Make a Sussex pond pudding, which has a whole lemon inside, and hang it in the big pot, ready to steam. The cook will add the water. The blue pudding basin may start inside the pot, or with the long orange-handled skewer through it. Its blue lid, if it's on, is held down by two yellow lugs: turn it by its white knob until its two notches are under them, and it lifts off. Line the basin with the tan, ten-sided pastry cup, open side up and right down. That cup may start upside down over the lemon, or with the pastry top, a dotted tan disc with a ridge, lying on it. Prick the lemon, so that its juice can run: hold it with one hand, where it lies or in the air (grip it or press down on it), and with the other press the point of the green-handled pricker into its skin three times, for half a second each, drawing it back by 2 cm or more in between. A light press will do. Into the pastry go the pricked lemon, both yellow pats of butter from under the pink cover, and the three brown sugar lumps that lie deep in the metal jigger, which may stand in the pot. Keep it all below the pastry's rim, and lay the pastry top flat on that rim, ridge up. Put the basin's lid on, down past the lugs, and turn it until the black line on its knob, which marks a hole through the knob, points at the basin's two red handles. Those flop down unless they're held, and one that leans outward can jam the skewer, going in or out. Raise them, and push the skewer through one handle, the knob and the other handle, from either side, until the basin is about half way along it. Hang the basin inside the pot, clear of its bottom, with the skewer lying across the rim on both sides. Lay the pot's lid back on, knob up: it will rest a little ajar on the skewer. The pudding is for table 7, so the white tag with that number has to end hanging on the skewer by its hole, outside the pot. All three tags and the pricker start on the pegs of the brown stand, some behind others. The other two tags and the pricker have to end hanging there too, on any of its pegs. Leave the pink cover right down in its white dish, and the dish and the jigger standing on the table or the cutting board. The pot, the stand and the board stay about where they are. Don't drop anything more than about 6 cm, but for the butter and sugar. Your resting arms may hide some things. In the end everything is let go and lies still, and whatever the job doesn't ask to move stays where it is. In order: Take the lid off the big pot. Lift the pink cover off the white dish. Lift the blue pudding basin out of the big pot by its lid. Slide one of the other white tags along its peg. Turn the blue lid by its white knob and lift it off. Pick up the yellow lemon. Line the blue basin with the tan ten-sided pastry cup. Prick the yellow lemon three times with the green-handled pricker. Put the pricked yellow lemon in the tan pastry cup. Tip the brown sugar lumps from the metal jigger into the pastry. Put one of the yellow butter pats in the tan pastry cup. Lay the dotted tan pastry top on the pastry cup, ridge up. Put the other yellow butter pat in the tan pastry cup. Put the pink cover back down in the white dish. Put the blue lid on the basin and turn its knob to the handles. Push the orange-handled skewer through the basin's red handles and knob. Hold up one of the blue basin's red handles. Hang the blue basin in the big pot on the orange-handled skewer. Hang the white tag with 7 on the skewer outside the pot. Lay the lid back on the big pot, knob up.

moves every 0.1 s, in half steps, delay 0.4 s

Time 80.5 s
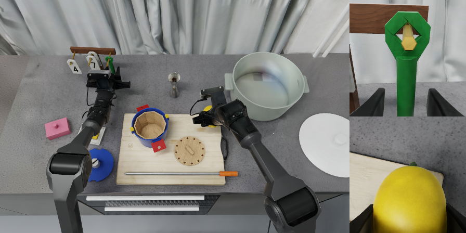C561 R533694356490590543598501520059 L440691413508509599600501492036

L501486497
L502492499
hold
hold
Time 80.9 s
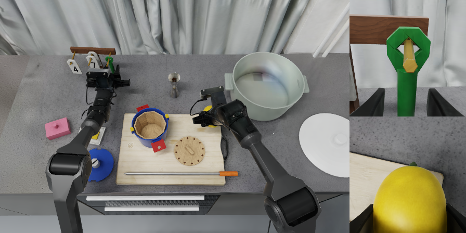C561 R533694356490590543598501520059 L440688413508507599600501492036

hold
R479496491504484503490 L500502500500500500473
R457492482505468506490 L500502500500500500473
R428482470512444510504 L500500500500500500486
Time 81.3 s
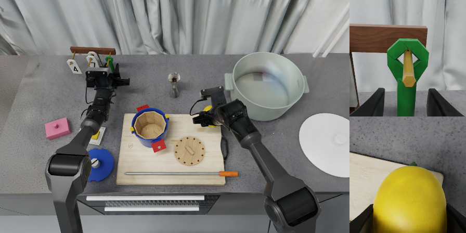C561 R533694356490590543598501520059 L440687413508507599600501492036

R408476462516428514500
R398466456524420515490 L499498498
R394460456530420518490 L500494496
R396450457537424519504 L499494485500500500504
